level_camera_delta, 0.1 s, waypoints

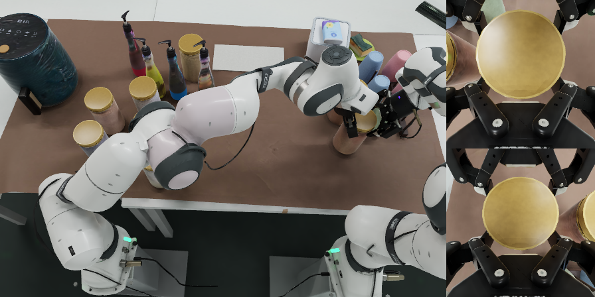R 459 929 548, -51 86 -3, -1 2 100, 83. L 411 931 548, 41 91 -2, 0 -2 -100, 82. Camera 1077, 0 90 44, 100 0 0

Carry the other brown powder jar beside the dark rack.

R499505506503497500489 L503505506502497503489
